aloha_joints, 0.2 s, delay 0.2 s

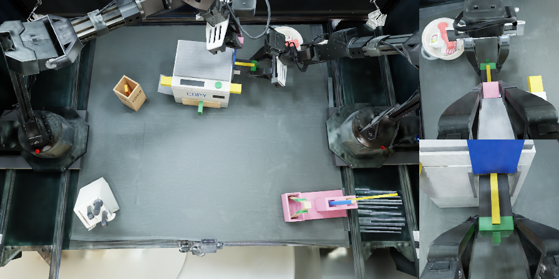R joints -51 2 52 107 37 -139, 206 -136 80, 9 83 -56, 99 -10 0, 36. L joints 28 26 -22 -25 55 42, 212 -88 212, -8 -64 -76, -99 12 0, 18. Camera -236 -4 906, 25 0 -97, -1 -100 0
[0.489, 0.448, -0.392, -0.440, 0.951, 0.739, 0.30, -0.886, 0.043, 0.915, 1.870, 0.646, -2.421, 0.61]

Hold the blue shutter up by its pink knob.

[0.489, 0.448, -0.392, -0.440, 0.951, 0.739, 0.00, -0.843, 0.078, 0.874, 1.917, 0.618, -2.421, 0.00]
